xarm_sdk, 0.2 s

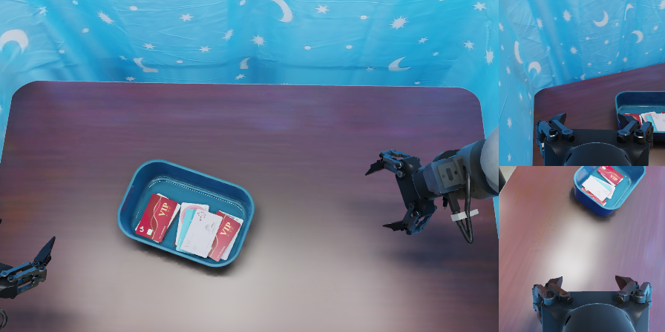R 393 -212 167, 6 38 -92, 92 34 20, 89. L 300 342 229, 80 -18 -57, -25 -97 -4, 89. Camera 117 -10 1078, 34 1 -94, 4 -100 0
right.set_servo_cartesian([393.5, -212.2, 166.5, 167.7, -19.4, 114.5])
right.set_gripper_position(850)
left.set_servo_cartesian([300.0, 342.3, 228.8, -175.8, -55.0, -18.1])
left.set_gripper_position(850)

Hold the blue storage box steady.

right.set_servo_cartesian([408.3, -148.3, 161.7, 169.3, -16.6, 127.5])
